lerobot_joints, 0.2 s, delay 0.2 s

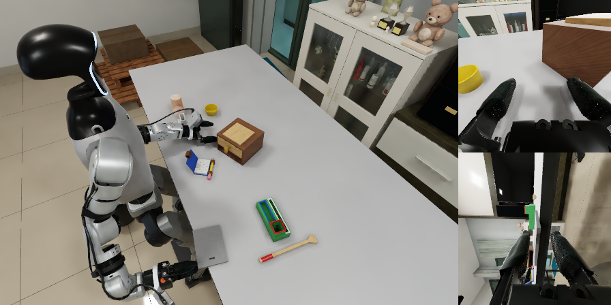R joints 35 -7 -59 38 55 50 75, 79 -313 0, 98 -20 -2, -2 0 -100, 30. L joints 4 4 -3 7 2 8 -9, 348 129 27, 95 -19 -24, -20 -98 -4, 78. Camera 63 -555 719, 31 59 -74, 89 -46 0
{"right_j1.pos": 34.9, "right_j2.pos": -7.4, "right_j3.pos": -58.6, "right_j4.pos": 38.1, "right_j5.pos": 55.4, "right_j6.pos": 50.4, "right_j7.pos": 75.5, "right_grip.pos": 39, "left_j1.pos": 4.1, "left_j2.pos": 4.4, "left_j3.pos": -2.9, "left_j4.pos": 6.7, "left_j5.pos": 2.4, "left_j6.pos": 8.0, "left_j7.pos": -8.7, "left_grip.pos": 100}

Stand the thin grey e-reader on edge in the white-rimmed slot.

{"right_j1.pos": 32.9, "right_j2.pos": -6.9, "right_j3.pos": -59.5, "right_j4.pos": 36.7, "right_j5.pos": 56.5, "right_j6.pos": 51.1, "right_j7.pos": 72.6, "right_grip.pos": 39, "left_j1.pos": 4.1, "left_j2.pos": 4.4, "left_j3.pos": -2.9, "left_j4.pos": 6.7, "left_j5.pos": 2.4, "left_j6.pos": 8.0, "left_j7.pos": -8.7, "left_grip.pos": 100}
